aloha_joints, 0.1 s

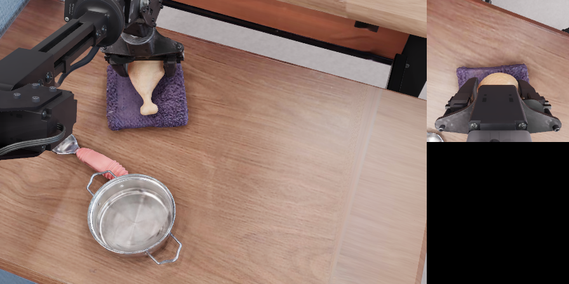R joints 9 36 -9 5 49 -17, 445 66 43, 24 8 -97, 35 -94 1, 51. Camera 29 -187 620, 50 19 -85, 36 -93 0
[0.152, 0.626, -0.166, 0.081, 0.849, -0.297, 0.91]

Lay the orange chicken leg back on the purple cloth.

[0.153, 0.639, -0.166, 0.080, 0.839, -0.288, 1.00]
